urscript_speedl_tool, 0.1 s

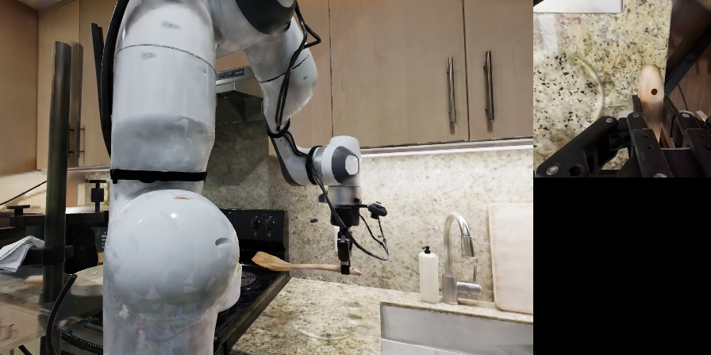R 208 222 697, 0 100 0, -38 1 -93, 23. Camera 460, 0 -3 100, 100 2 0

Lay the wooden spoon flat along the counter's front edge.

speedl(in_tool([0.025, 0.008, 0.069, 0.00, 0.00, 0.00]), a=5)
rq_move(254)
